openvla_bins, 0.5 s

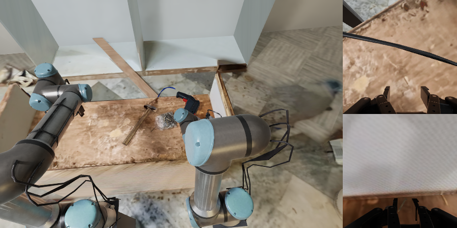R 256 122 1121, 69 38 62, 1 84 -54, 31. L -511 -9 1025, 1 55 84, -89 -37 26, 62. Camera 1027, 0 -54 -84

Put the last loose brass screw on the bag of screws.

128 128 128 128 128 128 81 128 128 128 128 128 128 181
